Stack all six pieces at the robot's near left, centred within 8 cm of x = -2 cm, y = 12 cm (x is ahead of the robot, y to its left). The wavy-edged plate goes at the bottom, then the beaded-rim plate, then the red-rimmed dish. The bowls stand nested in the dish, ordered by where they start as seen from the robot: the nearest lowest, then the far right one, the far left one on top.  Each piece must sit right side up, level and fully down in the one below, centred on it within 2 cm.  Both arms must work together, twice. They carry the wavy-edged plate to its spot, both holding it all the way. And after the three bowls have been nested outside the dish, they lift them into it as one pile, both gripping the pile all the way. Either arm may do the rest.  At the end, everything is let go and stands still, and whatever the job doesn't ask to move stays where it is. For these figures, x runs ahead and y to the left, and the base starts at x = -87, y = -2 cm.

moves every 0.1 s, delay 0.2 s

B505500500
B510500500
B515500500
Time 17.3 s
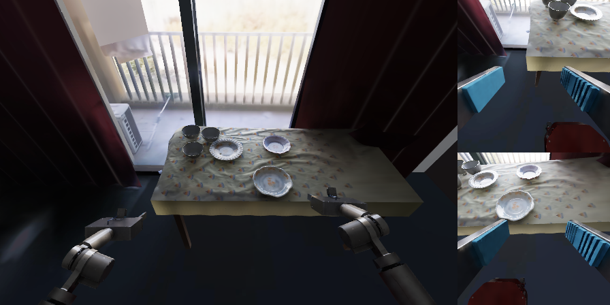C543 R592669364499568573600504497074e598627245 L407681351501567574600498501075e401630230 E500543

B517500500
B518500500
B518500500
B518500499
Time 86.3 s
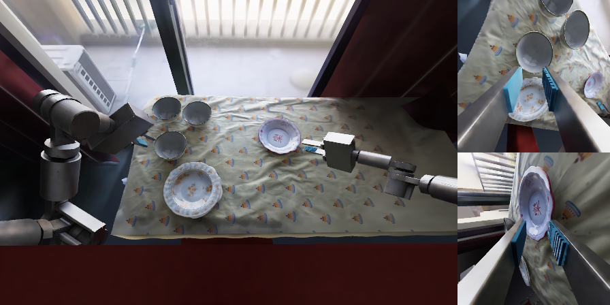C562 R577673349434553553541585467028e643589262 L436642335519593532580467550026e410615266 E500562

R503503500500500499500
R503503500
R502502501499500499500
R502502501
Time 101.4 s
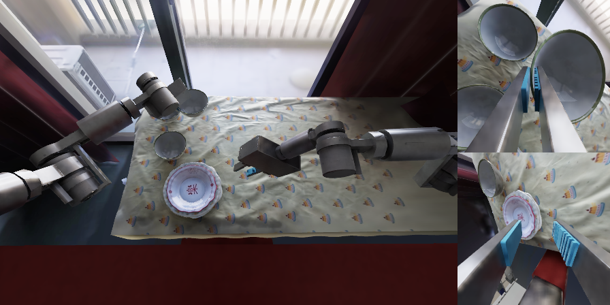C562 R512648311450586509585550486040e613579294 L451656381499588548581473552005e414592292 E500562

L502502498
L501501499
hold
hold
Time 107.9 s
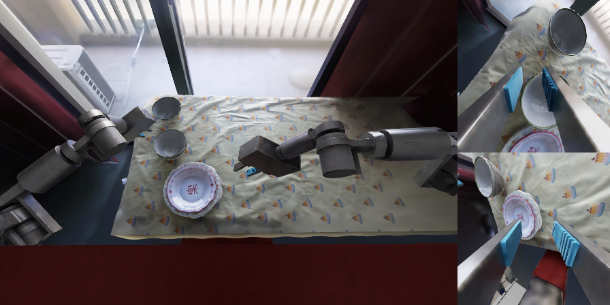C562 R512648311450586509585550486040e613579294 L423659356498588548578471556026e386607271 E500562

L498505536501495500500e521489520
L499505531500496500500e521488519
L500504527e520488517
L501504522499498500500e517488515
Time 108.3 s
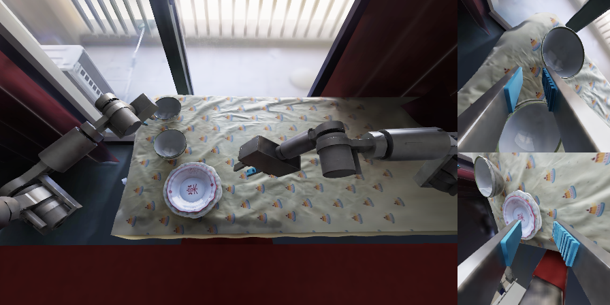C562 R512648311450586509585550486040e613579294 L421662372493587548574472561026e394603280 E500562

L502503517e515489513
L502502512500499499500e511492508
L501501507e506495505
L500500502e503497502
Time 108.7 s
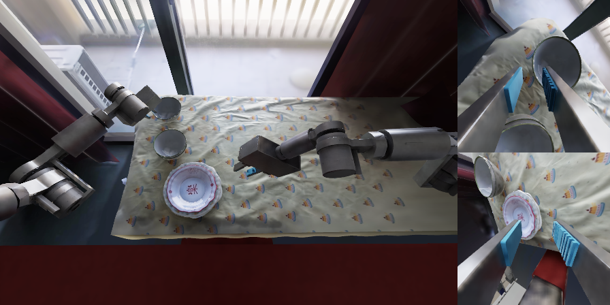C562 R512648311450586509585550486040e613579294 L422664381492588547572472563026e401599286 E500562

hold
hold
hold
hold
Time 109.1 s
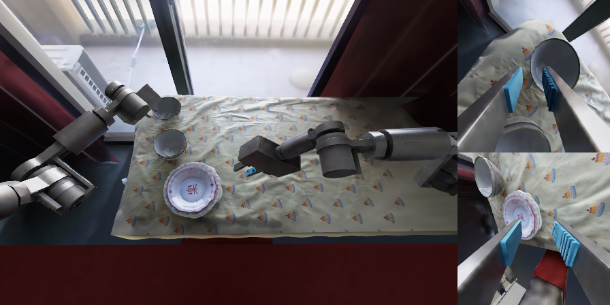C562 R512648311450586509585550486040e613579294 L421664382492588548572472564026e402598287 E500562

L500506502
L500511504499499501500
L500512504
L500508503
L499508503
L499511505
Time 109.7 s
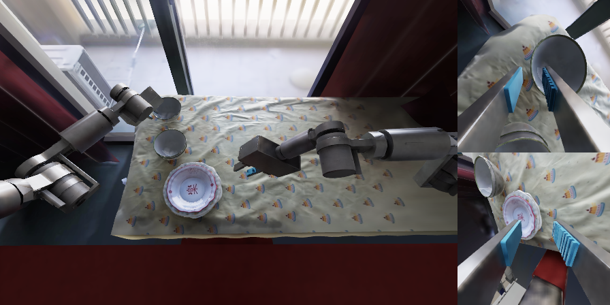C562 R512648311450586509585550486040e613579294 L422669383491588546571473564026e405597288 E500562

L499512506
L500511506
L500511507
L500506505
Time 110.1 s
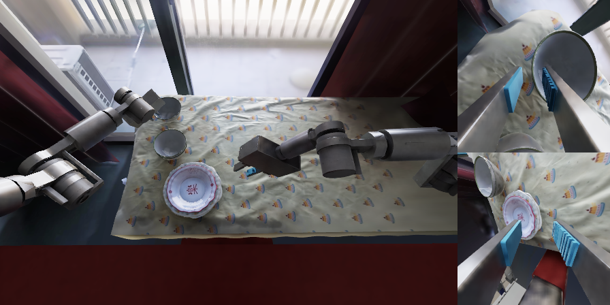C562 R512648311450586509585550486040e613579294 L421674385491588546571473565026e407595289 E500562

L500503503
L499506503
L500504502500500500474
L501500501500500500474
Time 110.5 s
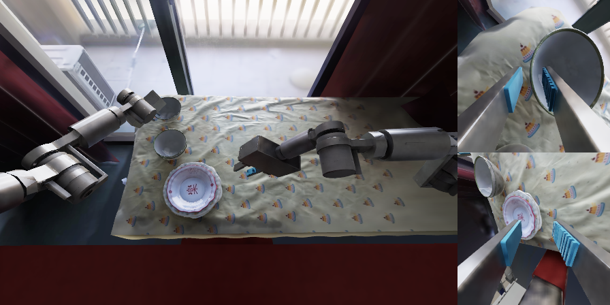C562 R512648311450586509585550486040e613579294 L421677387491588547571473565026e410592292 E500562

hold
L500499501500500500495
L500499501500500500495
L501488500
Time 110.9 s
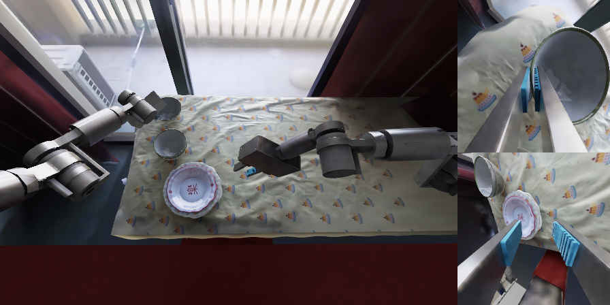C562 R512648311450586509585550486040e613579294 L421678387491588546572473564006e411591292 E500562

L500478500
L501465499
L500456496
L501455493
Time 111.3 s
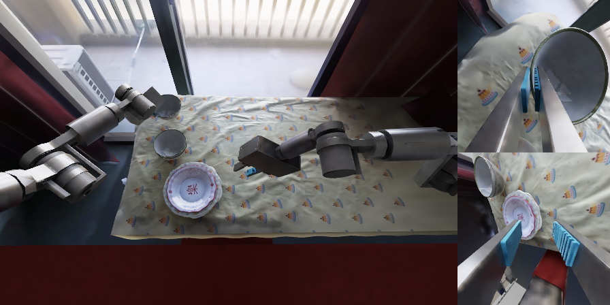C562 R512648311450586509585550486040e613579294 L421671387491588546572473564006e408592291 E500562

L501457492
L500477496
L499495499
hold
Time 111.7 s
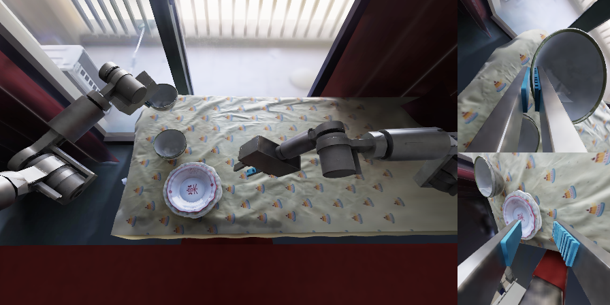C562 R512648311450586509585550486040e613579294 L422653385491588546572473564006e403593291 E500562

hold
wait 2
L501500499e499501499
L502500493e496506495
L503500484501500501495e492511491
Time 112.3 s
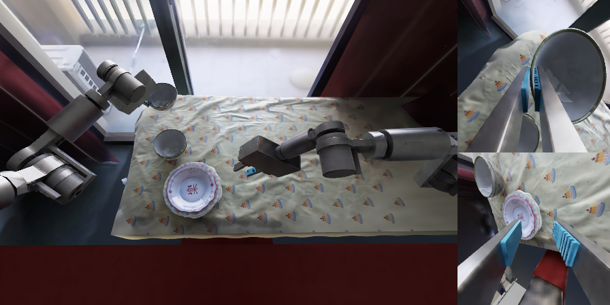C562 R512648311450586509585550486040e613579294 L422653384491588546571473565006e402593290 E500562

L505502476e489515487
L507503469501500502495e487516484
L509503461e486517482
L511503455e485517480
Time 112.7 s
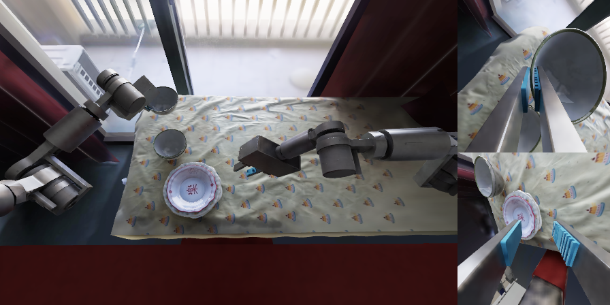C562 R512648311450586509585550486040e613579294 L424652376490588547571473565006e399598286 E500562

L511504451499500499495e486516479
L511502451499501498495e486515479
L509502453498501498495e488513480
L507501458498500498495e490510483
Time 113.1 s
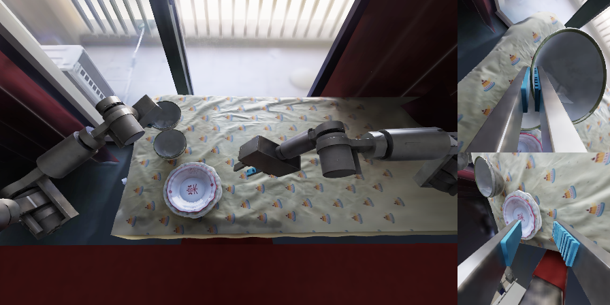C562 R512648311450586509585550486040e613579294 L429653357491587548571472565006e393605277 E500562

L505500468499500498495e491507487
L502500481e494504492
L500500493e498501497
hold
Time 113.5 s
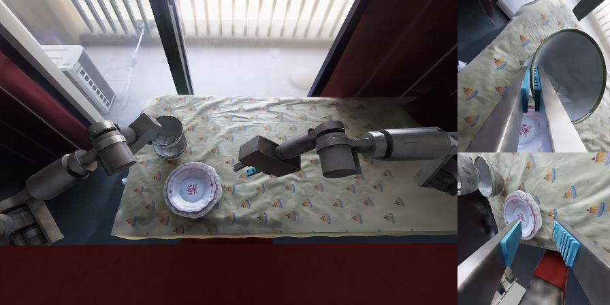C562 R512648311450586509585550486040e613579294 L432653341494589546571471565006e389609271 E500562

hold
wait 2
L500506500499500499495
L501512501
L501513501
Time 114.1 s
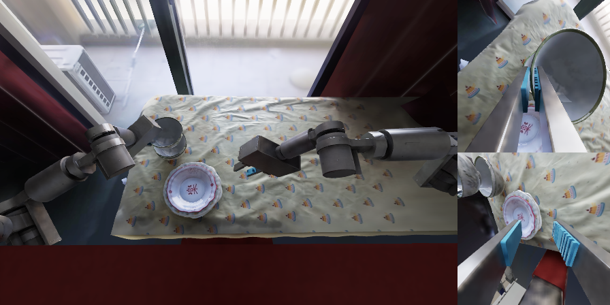C562 R512648311450586509585550486040e613579294 L432654340494589546571471565006e389610270 E500562

L501512501e508509489
L501513500e509510488
L501514499
L500509500
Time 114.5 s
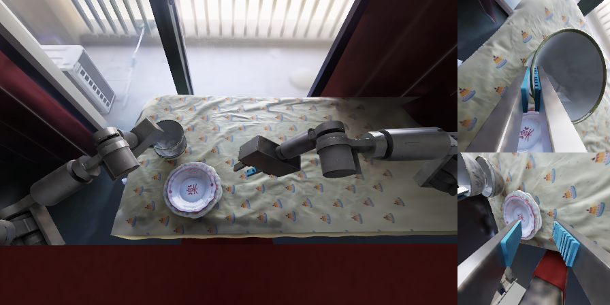C562 R512648311450586509585550486040e613579294 L432659340494589545571472565006e390612267 E500562

L500509500
L500513500
L500514500e505506491
L501508500e507506492
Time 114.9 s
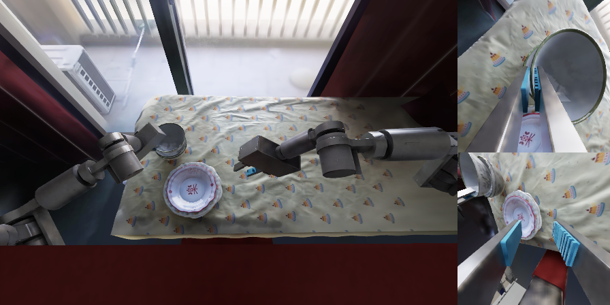C562 R512648311450586509585550486040e613579294 L432664341495589545571471565006e390613265 E500562

L501507500
L500508500
L500508500
L500507500
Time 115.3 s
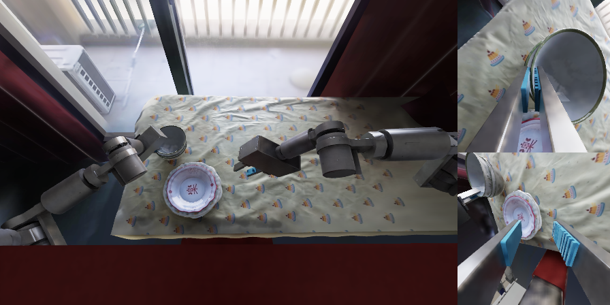C562 R512648311450586509585550486040e613579294 L432668341495589545570471565006e392615262 E500562

L500503499500500499514
L501500500500500499505
L501500499499500500505
L500500499500500500506
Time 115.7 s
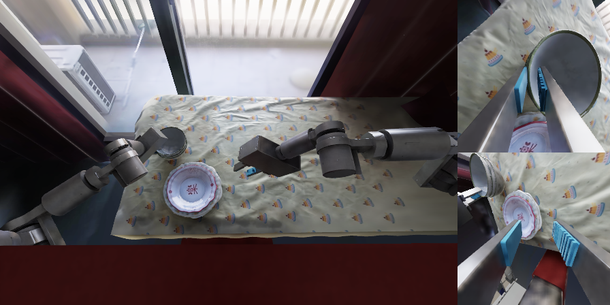C562 R512648311450586509585550486040e613579294 L432670341495589546570470565013e392615261 E500562

L500494497e504503496
L501488494e505503497
L500486494500500500521
L498485495499500500521
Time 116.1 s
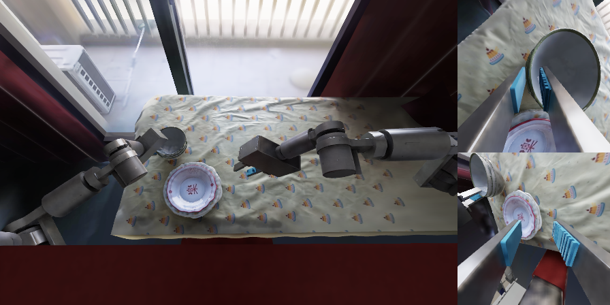C562 R512648311450586509585550486040e613579294 L433668340495589546570470565018e392616261 E500562

L496483499500500500505
L493481502
L490475504
L488469506
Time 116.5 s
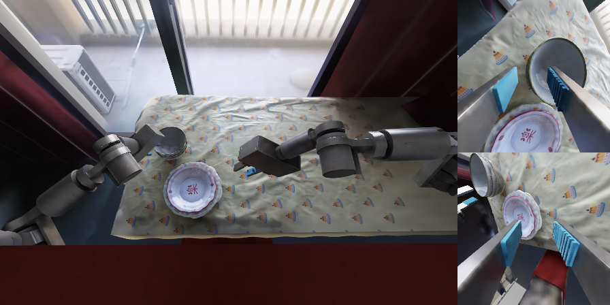C562 R512648311450586509585550486040e613579294 L431661339495589546570470565039e392615262 E500562

L493482504
L498496502
hold
hold
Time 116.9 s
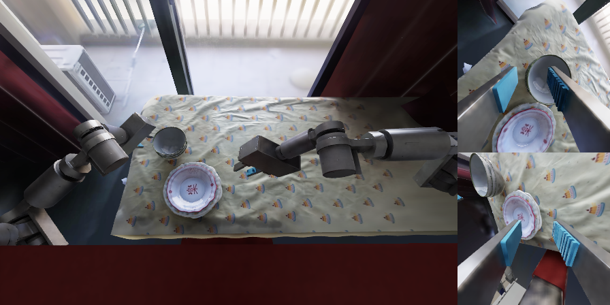C562 R512648311450586509585550486040e613579294 L428652341495589546570470565039e390613265 E500562

hold
B500500506
B500500511
B500500516
B500500518
B500500519
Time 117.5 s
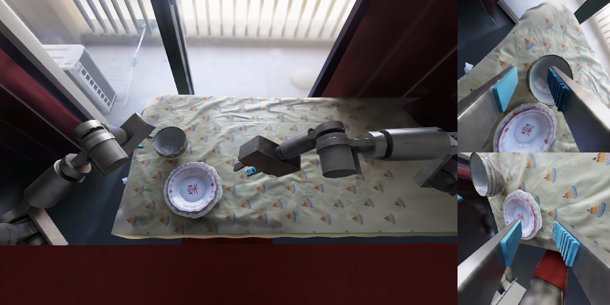C562 R511648311450586508585550486040e613579294 L427652340495589546569470565039e390613265 E500562

B500500519
B500500519
B500500519
B500500519
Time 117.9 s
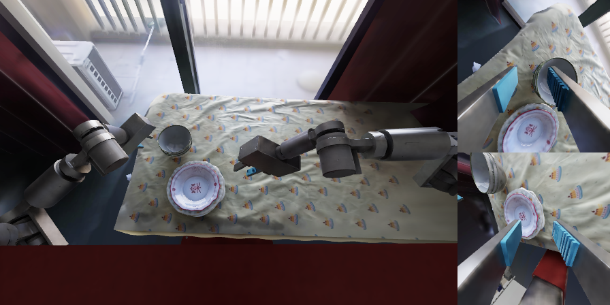C562 R511647312450586508585550486040e613578296 L427651342495589546569470565039e390612267 E500562

B500500519
B500500519
B500500519
B500500519
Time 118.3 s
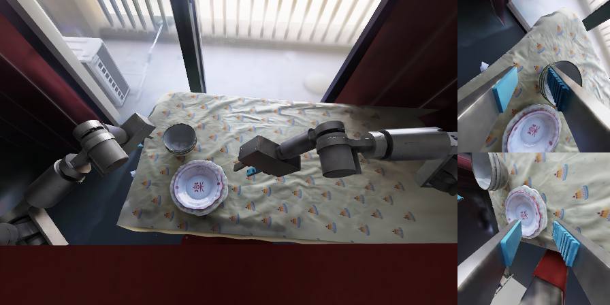C562 R511647312450586508585550486040e613578296 L427651342495589546569470565039e390612267 E500562

B500500519
B500500519
B500500519
B500500520
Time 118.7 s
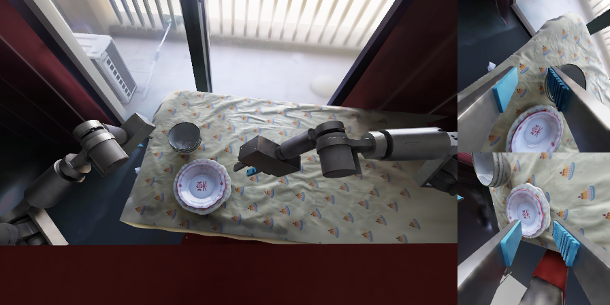C562 R511647312450586508585550486040e613578296 L427651342495589546570470565039e390612267 E500562

B500500520
B500500519
B500500519
B500500519
